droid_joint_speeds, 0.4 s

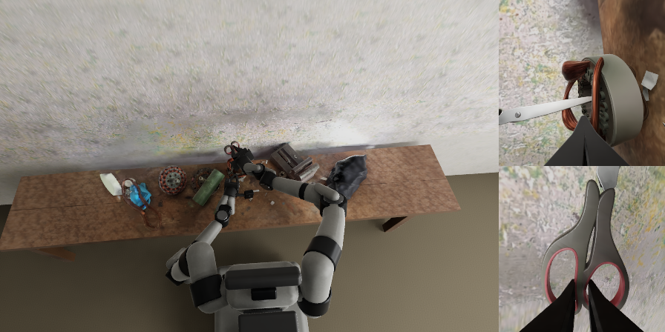R joints -62 23 -79 -84 -119 7 -30, 600 78 236, 87 44 -19, -48 86 -20, 11. L joints -2 32 -37 -104 -70 21 -2, 546 81 69, 94 -26 -21, -18 13 -97, 0. Camera -87 21 1309, 48 -1 -88, -6 -100 -2

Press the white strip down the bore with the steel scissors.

[-0.07, -0.07, -0.16, 0.12, 0.09, 0.15, 0.00, 1.00, 0.00, 0.00, 0.00, 0.00, 0.00, 0.00, 0.00, 1.00]
